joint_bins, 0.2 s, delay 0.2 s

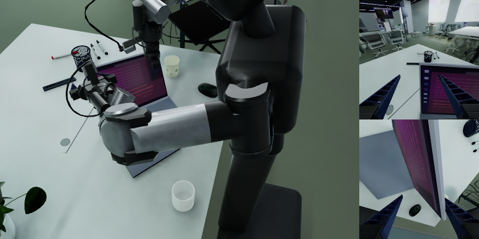R joints -75 -64 59 -106 -78 91 -62, 398 -225 215, 16 -6 -99, 51 -85 13, 98. L joints -84 43 -98 -83 140 -28 135, 586 -50 246, 73 -64 -23, -66 -75 -1, 103. Camera 24 702 1047, 17 -62 -76, -97 -26 0

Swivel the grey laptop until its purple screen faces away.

125 131 135 137 129 123 126 235 130 130 126 126 121 126 123 255
